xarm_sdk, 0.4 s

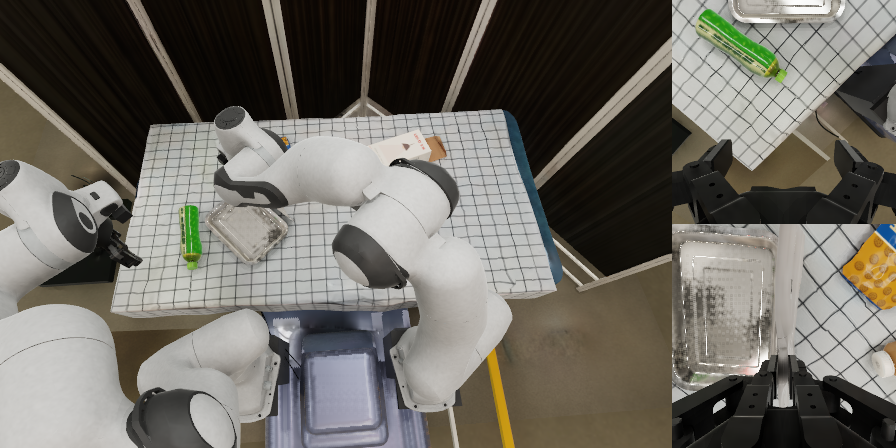R 474 192 160, 1 0 -100, 74 -68 1, 9. L 248 470 315, 1 -2 -100, -73 -69 1, 85. Camera -46 -17 1076, 40 -1 -92, -5 -100 -2
right.set_servo_cartesian([473.8, 192.3, 159.9, 179.4, -0.5, 47.3])
right.set_gripper_position(90)
left.set_servo_cartesian([248.3, 470.0, 314.6, 179.6, -0.9, -46.7])
left.set_gripper_position(849)

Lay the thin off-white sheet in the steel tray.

right.set_servo_cartesian([396.2, 266.8, 104.9, 180.0, -0.8, 47.9])
right.set_gripper_position(0)
left.set_servo_cartesian([248.3, 469.8, 314.9, 179.6, -1.0, -46.7])
